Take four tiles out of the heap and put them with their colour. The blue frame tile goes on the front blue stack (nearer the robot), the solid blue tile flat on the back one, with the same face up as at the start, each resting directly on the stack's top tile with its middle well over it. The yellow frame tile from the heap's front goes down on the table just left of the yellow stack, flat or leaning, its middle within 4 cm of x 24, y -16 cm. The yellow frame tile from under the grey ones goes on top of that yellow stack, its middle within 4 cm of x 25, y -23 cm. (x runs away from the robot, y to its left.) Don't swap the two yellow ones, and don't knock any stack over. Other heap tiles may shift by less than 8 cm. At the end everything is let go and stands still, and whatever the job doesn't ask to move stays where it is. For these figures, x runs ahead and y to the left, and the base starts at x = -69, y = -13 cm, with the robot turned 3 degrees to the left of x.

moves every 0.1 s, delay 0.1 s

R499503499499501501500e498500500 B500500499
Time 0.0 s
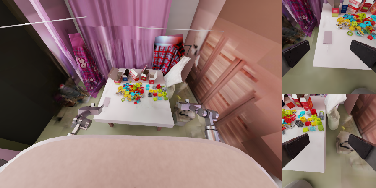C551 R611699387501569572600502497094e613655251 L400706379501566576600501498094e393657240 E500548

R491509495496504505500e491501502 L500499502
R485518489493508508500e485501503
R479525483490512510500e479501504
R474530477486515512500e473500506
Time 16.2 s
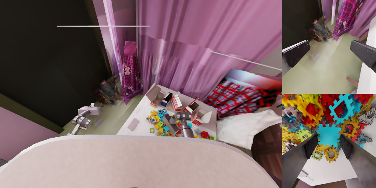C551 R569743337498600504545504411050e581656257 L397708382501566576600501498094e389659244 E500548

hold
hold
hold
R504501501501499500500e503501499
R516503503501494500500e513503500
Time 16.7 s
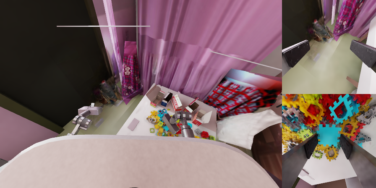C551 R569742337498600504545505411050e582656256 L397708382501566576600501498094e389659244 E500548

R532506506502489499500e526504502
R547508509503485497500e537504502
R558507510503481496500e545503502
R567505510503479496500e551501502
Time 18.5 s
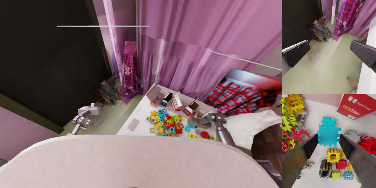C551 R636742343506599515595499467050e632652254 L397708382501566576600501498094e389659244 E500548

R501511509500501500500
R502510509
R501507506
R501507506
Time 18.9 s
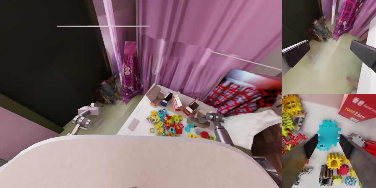C551 R637746347506599515594500467050e631652258 L397708382501566576600501498094e389659244 E500548

R501509509500501500500
R502510509
R501510510
R501507506
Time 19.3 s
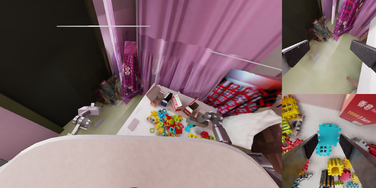C551 R637750350506599515594500466050e630651262 L397708382501566576600501498094e389659244 E500548

R500507502
R500509501
R499507501
R500504500
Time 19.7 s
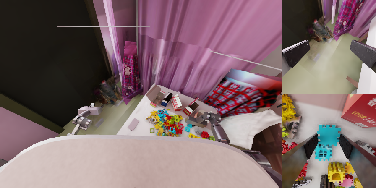C551 R638754351506599515594500466050e629651264 L397708382501566576600501498094e389659244 E500548

R500502500500500500514
R500500500500500500513
hold
hold
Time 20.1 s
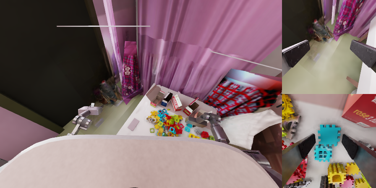C551 R638754351506599515594500466063e628651264 L397708382501566576600501498094e389659244 E500548

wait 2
R500495499
R500489497
R500487497
R501487496
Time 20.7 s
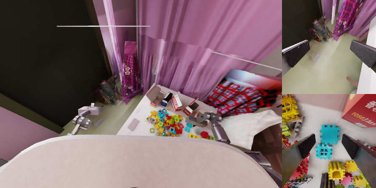C551 R637751351506599515594500466063e629651263 L397708382501566576600501498094e389659244 E500548

R500491498
R500492498
R500489497
R501487496
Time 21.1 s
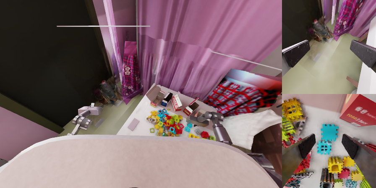C551 R637747350506599515594499467063e630651261 L397708382501566576600501498094e389659244 E500548

R501487496
R500492498
R500498499
hold
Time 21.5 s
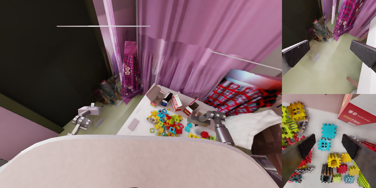C551 R637742348506599515594499467063e631652259 L397708382501566576600501498094e389659244 E500548

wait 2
R488503496499501499500e492503500
R457509487497501497500e473509498
R423511478495502495500e450515494
R403505474497503494500e435516491
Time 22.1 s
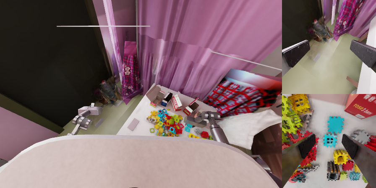C551 R625744345510599512593495464063e623654258 L397708382501566576600501498094e389659244 E500548

R402495476500504494500e433512487
R416488481502504495500e440507488
R447488490502503497500e461502492
R480495496e485501497
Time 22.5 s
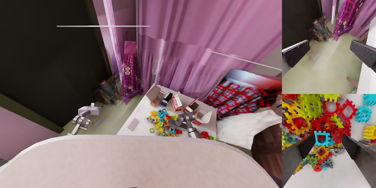C551 R588742337519598511590487458063e599658254 L397708382501566576600501498094e389659244 E500548

R497499499
hold
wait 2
R499506502
R498512503
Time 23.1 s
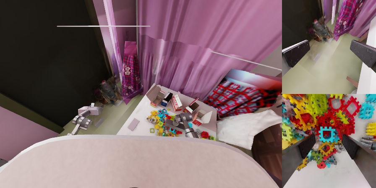C551 R586742336519598511589487457063e596658254 L397708382501566576600501498094e389659244 E500548

R497514502
R496513503501501500500
R497509502
R500508501
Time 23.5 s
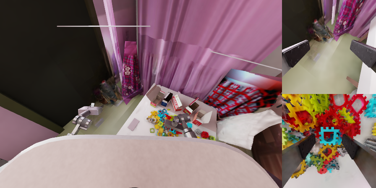C551 R585747337520597511589487456063e595658255 L397708382501566576600501498094e389659244 E500548

R503510501
R502508501
R500504501
R495502502
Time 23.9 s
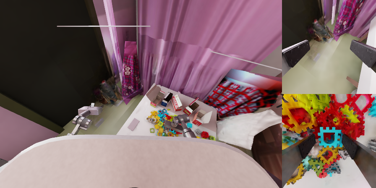C551 R585751338520597511589487456063e595658256 L397708382501566576600501498094e389659244 E500548

R491502503
R492501503
R497501502
R499502501
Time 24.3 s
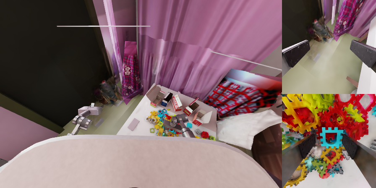C551 R583751339520597511589487456063e593658257 L397708382501566576600501498094e389659244 E500548

R500501500500500499481
R500500500500500499481
R499500500500500500494
R499500500500500501495
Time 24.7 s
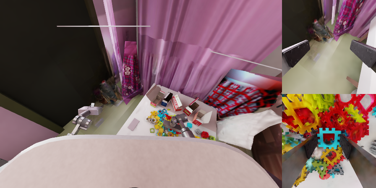C551 R583752339521597511589486456050e593658257 L397708382501566576600501498094e389659244 E500548

R500500500500500500495
R501495500500500500505
R501489499
R500486499
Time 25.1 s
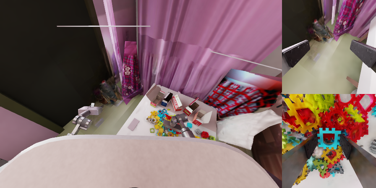C551 R583750339520597511589487456050e593658257 L397708382501566576600501498094e389659244 E500548

R501487498
R501487499
R501487499
R501489499
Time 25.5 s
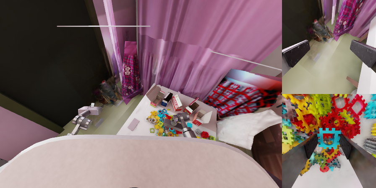C551 R583744339520597511589487456050e594658256 L397708382501566576600501498094e389659244 E500548

R501495499
hold
hold
hold
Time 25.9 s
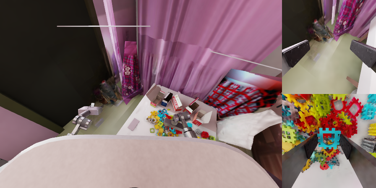C551 R583742338520597511589487456050e595658256 L397708382501566576600501498094e389659244 E500548

R506502499499499500500e504500501
R524506497496498502500e515500503
R546509495493498504500e528499505
R562509495492499505500e539497506
R569504496494499507500e544495505
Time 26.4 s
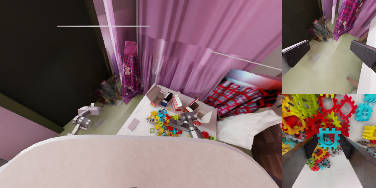C551 R597745336515599504591488460050e603658256 L397708382501566576600501498094e389659244 E500548

R569498499496498508500e545493503
R563493502498498508500e542492504
R550492502499499507500e533492502
R531493502500500504500e521495501
